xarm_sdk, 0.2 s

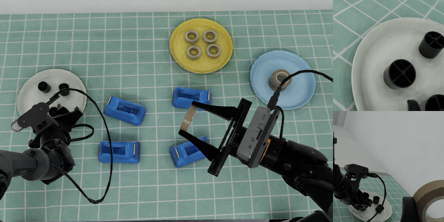R 197 -69 285, 46 89 3, 83 -44 33, 50. L 305 261 40, 73 32 -61, 53 -82 22, 43. Camera -1 0 858, 35 -3 -93, -3 -100 3
right.set_servo_cartesian([196.9, -69.4, 284.8, 85.4, -70.4, 157.2])
right.set_gripper_position(426)
left.set_servo_cartesian([304.9, 260.5, 40.1, 160.4, -49.8, 48.4])
left.set_gripper_position(369)

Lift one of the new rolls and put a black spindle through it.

right.set_gripper_position(378)
left.set_servo_cartesian([312.4, 263.5, 35.6, 160.1, -50.2, 48.8])
left.set_gripper_position(379)
